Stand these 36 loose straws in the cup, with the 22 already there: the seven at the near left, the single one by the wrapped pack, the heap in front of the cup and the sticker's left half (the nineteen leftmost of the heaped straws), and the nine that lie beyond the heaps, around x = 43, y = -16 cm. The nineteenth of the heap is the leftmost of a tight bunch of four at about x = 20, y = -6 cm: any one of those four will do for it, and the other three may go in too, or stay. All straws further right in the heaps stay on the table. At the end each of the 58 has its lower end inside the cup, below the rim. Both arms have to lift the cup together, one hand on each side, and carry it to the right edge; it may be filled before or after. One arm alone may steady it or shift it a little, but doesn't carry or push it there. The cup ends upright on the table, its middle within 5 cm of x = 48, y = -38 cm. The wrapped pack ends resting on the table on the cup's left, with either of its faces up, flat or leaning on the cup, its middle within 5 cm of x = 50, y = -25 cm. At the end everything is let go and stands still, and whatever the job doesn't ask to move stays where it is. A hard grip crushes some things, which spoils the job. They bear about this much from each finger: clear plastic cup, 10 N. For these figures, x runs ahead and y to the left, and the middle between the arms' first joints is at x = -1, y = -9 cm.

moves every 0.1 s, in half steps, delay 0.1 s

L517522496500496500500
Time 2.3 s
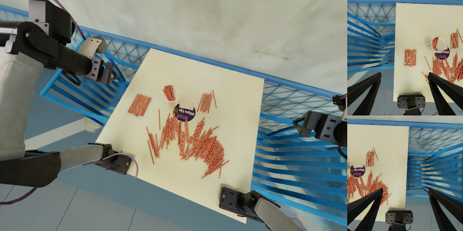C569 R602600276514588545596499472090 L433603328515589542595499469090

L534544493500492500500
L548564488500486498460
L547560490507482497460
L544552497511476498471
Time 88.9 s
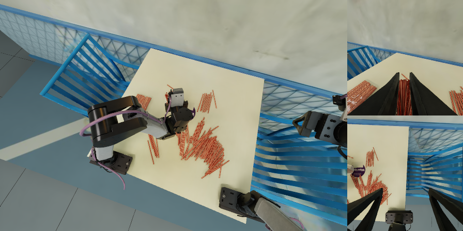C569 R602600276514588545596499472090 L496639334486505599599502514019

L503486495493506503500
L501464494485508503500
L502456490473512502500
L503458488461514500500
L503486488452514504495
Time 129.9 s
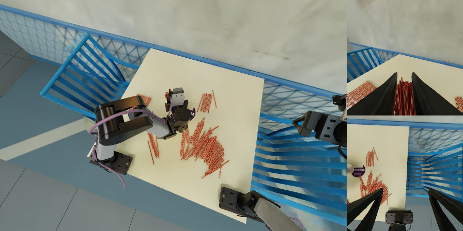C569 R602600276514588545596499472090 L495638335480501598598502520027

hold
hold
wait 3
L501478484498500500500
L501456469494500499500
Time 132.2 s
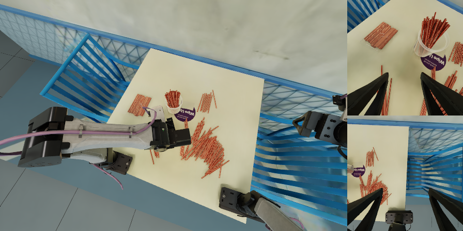C569 R602600276514588545596499472090 L480651294492579560596491525061

L453544416443494490500
L453548416445494488500
L467534437459494491500
L480536453469494491500
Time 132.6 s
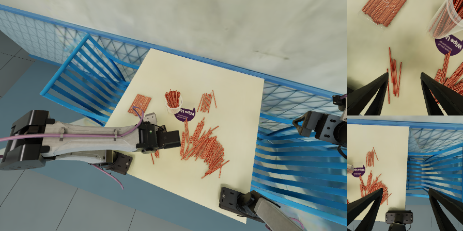C569 R602600276514588545596499472090 L473659283496592539596493528061

L489538467477494493500
L488542473481494494500
L489534477483494494500
L493524484487494495500
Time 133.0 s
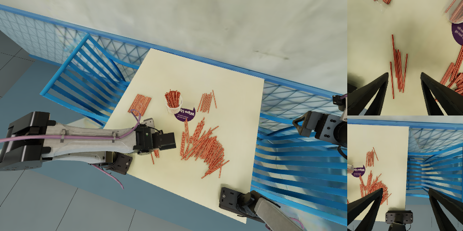C569 R602600276514588545596499472090 L472665279498595530596493528061

L494518490491494496500
L493518494494494499500
L491518496496494501500
L490520498497494503500
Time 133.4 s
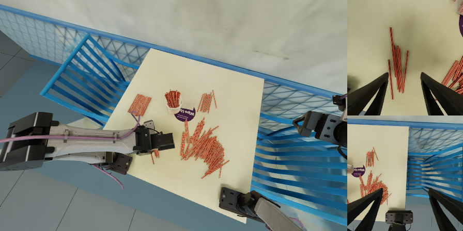C569 R602600276514588545596499472090 L473668278501596527595491529061

L488520497497494503500
L488520497497494503500
L488514497497494503500
L488506497497494503500
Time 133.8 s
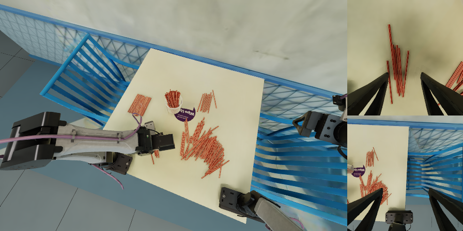C569 R602600276514588545596499472090 L473671278501596527595491529061

L488502497497494503500
L486502497497494503500
L486502497497494503500
L484502499497494503500
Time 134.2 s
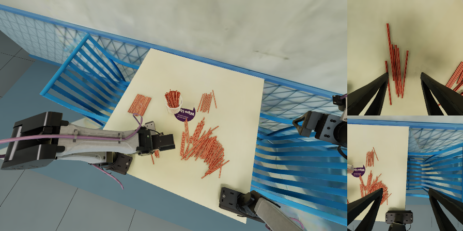C569 R602600276514588545596499472090 L474671278501596527595490529061

L484502499497494505500
L482500496497494505500
L484500497497494505500
L484500499497494505500
L484500499497494505500
L484500497497494505500
L484500499497494505500
L484500499497494505500
L484500499497494505500
L484500499497494505500
L484500499497494505500
L484500497497494505500
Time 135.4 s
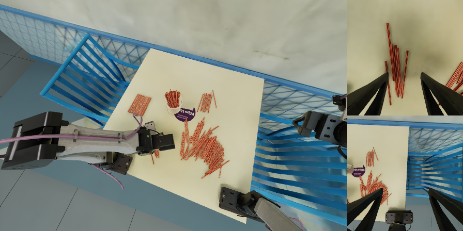C569 R602600276514588545596499472090 L473672278501596527595491530061

L486500497497496503500
L490500498
L494498499
L494498499
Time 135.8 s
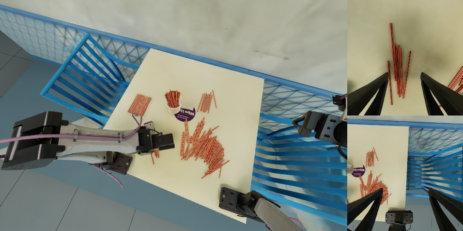C569 R602600276514588545596499472090 L472672277499597526595492531061

L494498499
L494498499
L494498499
L494498499
L496498499
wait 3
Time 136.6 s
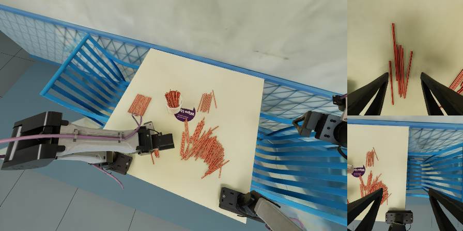C569 R602600276514588545596499472090 L472672277499597525595493531061

hold
L502502502500500502500
L503506505
L501510504500500508500
L498516502500502510500
L496516499500502510500
L498514500498502508500
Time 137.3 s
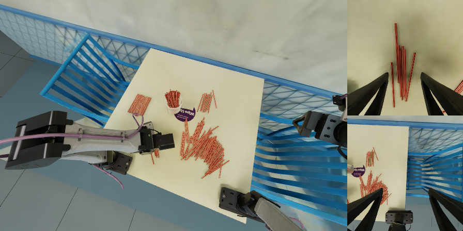C569 R602600276514588545596499472090 L470673277495597525595497532061

L498514500498502508500
L496516499500502510500
L500512500500502508500
L498512500498502508500
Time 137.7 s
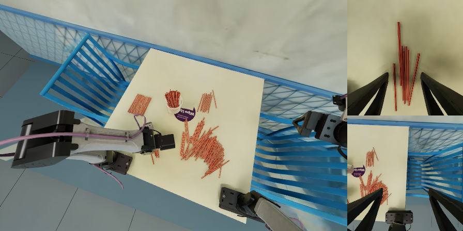C569 R602600276514588545596499472090 L469675277491597524595501532061

L498512502498502508500
L496514501498502510500
L498512500498502508500
L496514499498502508500
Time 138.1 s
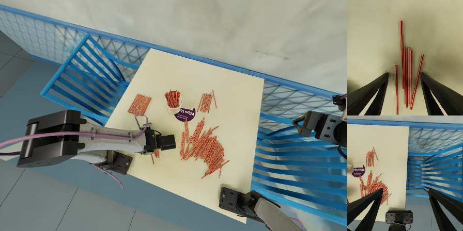C569 R602600276514588545596499472090 L468677277488596523595504532061

L500500500500500500500
hold
L500498500
hold
L498506498501500496500
L497514497501500494500
L498512498501500494495
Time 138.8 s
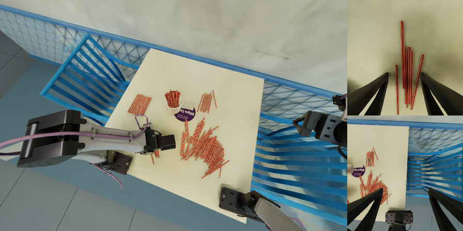C569 R602600276514588545596499472090 L467677277488597523595504532061

L498512498500500498495
L497510497500502500494
L493510496500502502494
L493510496499502504494
